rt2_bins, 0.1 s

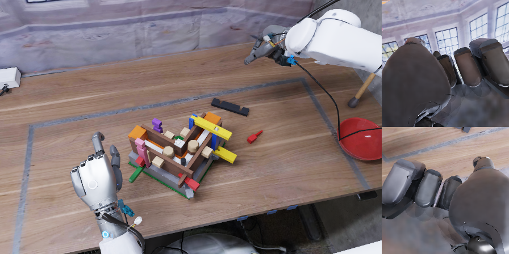R 667 -230 261, 19 39 -90, -72 68 14, 38, tips -34 -134 248, -32 -182 251, -8 -135 151, 11 -139 143, 32 -146 135. L 473 206 239, 93 -10 -36, 36 50 79, 25, tips -21 150 239, -20 182 240, 0 141 147, 18 144 139, 35 150 128. Camera 48 86 883, 55 -12 -83, -21 -98 0

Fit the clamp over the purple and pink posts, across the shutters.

0 130 128 119 121 131 131 146 128 128 128 128 128 128 128 128 128 128 128 128 128 128 128 128 128 128 128 128 128 190 128 128 128 128 128 128 128 128 128 128 128 128 128 128 128
